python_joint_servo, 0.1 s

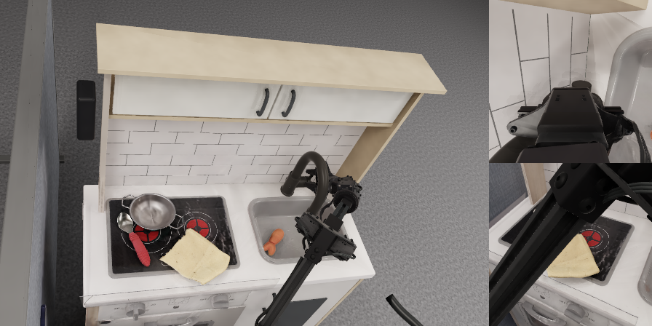R joints -44 45 -21 55 48 7, 434 -286 71, 74 12 -66, -66 -5 -75, 25. Camera -203 242 891, 61 -32 -73, -19 -95 26
arm.servo_j([-0.764, 0.785, -0.361, 0.967, 0.840, 0.123])
arm.gripper.move(0.025)

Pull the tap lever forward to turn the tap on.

arm.servo_j([-0.802, 0.772, -0.273, 0.983, 0.837, 0.046])
